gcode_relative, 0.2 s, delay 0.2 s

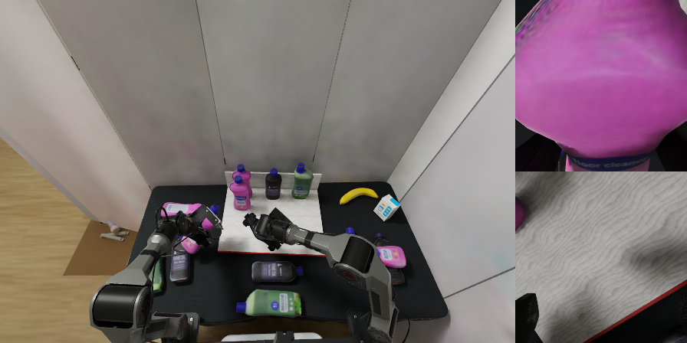R 307 36 114, 37 8 -93, -63 -72 -31, 99. L 311 262 143, 39 -13 -91, -69 -70 -20, 65. Camera -115 41 975, 65 0 -76, -2 -100 -2

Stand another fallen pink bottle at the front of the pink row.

T1 G91 G1 X-32.1 Y-18.5 Z-4.0 A7.4 B9.6 C-9.5 S99.8
T2 G91 G1 X21.7 Y-34.7 Z-4.2 A-8.0 B-6.6 C8.3 S24.6
